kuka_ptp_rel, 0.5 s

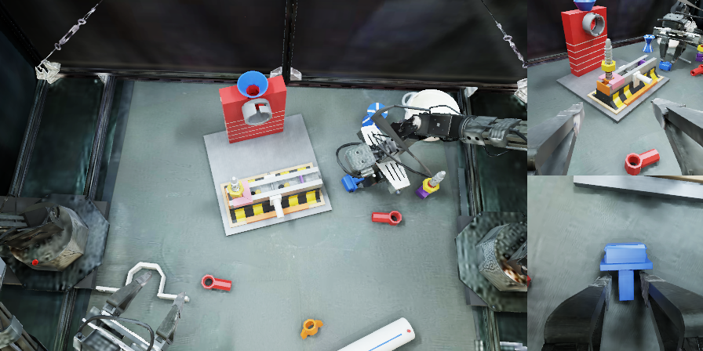R joints -46 9 41 44 38 -106, 173 -172 17, -19 41 -89, 90 44 1, 22. L joints -60 16 31 62 108 -145, -101 197 184, 88 -47 -7, -47 -88 4, 58. Camera -180 24 943, 36 2 -93, 5 -100 0

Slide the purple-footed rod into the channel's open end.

R: PTP_REL {A1 -4.25, A2 -11.97, A3 -0.55, A4 -10.46, A5 12.05, A6 5.64}
R: GRIP(23.8)
L: GRIP(58.9)
